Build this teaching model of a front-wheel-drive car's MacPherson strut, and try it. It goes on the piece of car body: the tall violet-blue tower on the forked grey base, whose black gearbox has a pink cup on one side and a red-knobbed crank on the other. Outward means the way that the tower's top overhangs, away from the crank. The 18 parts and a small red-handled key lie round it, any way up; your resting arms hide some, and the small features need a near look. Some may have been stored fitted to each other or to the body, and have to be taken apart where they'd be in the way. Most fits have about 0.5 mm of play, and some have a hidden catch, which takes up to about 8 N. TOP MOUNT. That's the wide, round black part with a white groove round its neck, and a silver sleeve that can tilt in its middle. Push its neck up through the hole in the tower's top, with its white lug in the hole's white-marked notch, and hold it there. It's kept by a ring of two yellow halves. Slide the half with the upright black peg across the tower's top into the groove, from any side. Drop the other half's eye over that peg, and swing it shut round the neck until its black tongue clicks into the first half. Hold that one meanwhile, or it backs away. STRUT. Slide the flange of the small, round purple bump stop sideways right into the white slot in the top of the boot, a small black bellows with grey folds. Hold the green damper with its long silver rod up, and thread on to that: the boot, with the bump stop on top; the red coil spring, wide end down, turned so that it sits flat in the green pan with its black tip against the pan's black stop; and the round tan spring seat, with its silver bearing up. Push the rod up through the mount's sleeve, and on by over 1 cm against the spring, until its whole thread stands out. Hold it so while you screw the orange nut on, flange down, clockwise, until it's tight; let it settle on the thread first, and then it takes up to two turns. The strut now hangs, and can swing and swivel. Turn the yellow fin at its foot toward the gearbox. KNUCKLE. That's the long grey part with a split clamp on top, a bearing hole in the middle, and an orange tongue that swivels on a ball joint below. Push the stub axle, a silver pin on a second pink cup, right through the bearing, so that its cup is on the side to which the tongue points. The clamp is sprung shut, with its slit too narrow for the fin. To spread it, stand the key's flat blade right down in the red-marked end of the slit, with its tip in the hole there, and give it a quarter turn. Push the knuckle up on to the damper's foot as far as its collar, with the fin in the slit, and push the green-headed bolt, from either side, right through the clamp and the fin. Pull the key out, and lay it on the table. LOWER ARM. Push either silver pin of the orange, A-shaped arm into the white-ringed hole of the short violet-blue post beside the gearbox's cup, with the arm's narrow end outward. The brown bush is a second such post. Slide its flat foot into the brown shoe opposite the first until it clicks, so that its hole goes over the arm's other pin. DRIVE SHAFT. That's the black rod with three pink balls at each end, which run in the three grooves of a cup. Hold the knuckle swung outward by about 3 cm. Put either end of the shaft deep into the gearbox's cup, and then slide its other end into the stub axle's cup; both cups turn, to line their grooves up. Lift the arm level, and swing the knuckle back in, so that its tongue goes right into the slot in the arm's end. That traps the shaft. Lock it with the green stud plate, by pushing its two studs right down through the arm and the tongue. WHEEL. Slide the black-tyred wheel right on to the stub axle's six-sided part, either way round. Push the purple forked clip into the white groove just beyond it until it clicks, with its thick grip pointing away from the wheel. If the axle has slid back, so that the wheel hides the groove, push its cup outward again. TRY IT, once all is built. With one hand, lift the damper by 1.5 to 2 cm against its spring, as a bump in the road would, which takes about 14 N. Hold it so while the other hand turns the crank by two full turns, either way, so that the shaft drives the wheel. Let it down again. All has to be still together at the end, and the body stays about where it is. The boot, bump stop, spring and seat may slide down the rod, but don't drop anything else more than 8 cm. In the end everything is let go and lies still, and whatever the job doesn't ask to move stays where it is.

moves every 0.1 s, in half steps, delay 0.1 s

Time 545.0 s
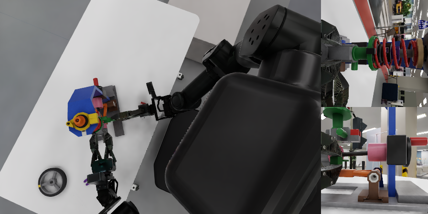C580 R445720275402499479499600500016e557653313 L437709262478520596598500522026e504649154

R487504498
R486502496
R488502495
R488502495
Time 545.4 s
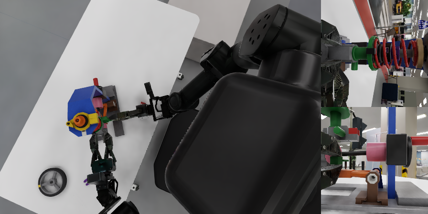C580 R442720275402499479499600501016e555653312 L437709262478520596598500522026e504649154

R493502495
R496502497
hold
hold
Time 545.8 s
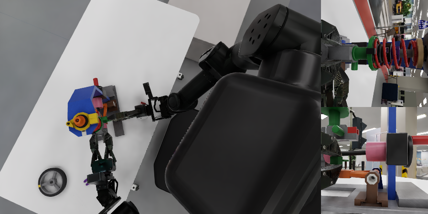C580 R441720275402499479499600501016e554654311 L437709262478520596598500522026e504649154

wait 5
R501500497501498502490
R502500495
R500500496
hold
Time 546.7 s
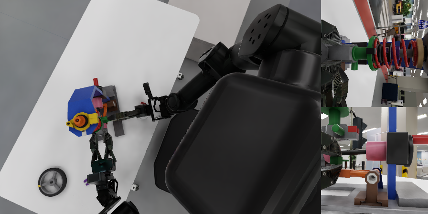C580 R441721275402499479499600501016e553654311 L437709262479520596598500522026e504649154

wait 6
R502500499
R503502501
R503504501
R502506499
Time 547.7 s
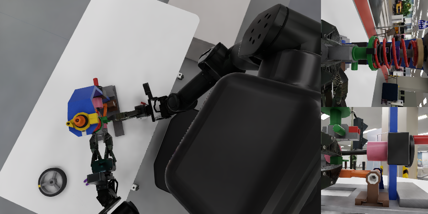C580 R441721274402498478498600501016e553654310 L437709262479520596598500522026e504649154

R500504500
R500504500497500499490
hold
R501504502
